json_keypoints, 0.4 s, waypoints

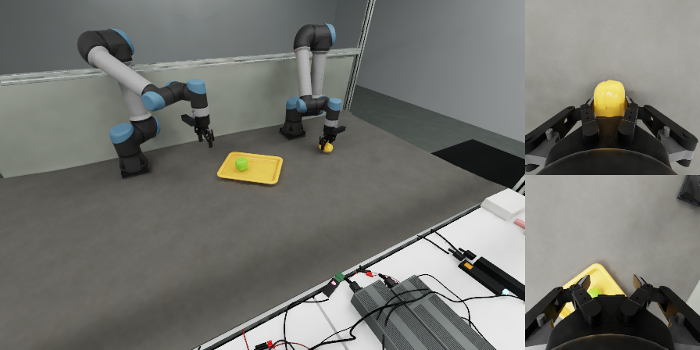R 239 -151 201, 0 -1 -100, -96 -29 1, 85. L 295 596 32, 0 0 -100, 17 -99 0, 54. Camera 1279 -327 760, -72 34 -60, 43 90 0
{"right": {"points": [238.8, -150.0, 321.2, 288.5, -135.9, 200.9, 188.6, -166.7, 201.5]}, "left": {"points": [295.6, 596.4, 152.2, 301.4, 559.7, 32.2, 288.8, 632.8, 32.2]}}

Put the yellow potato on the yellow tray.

{"right": {"points": [238.7, -150.0, 321.1, 288.6, -135.9, 200.9, 188.4, -166.7, 201.3]}, "left": {"points": [295.9, 595.4, 152.1, 298.7, 580.4, 32.1, 293.4, 610.9, 32.2]}}
